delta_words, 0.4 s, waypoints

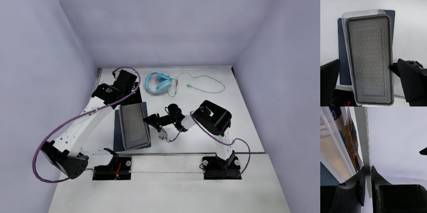R -90 746 338, -96 11 -27, -12 -99 1, 9. L -174 599 394, -13 76 64, 98 1 20, 95. Camera 846, 0 86 51, 100 0 0

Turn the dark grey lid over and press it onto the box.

R left 7 down 10 away 7 cw 3 tipright 1 close 9 L near 1 tipaway 0 open 1
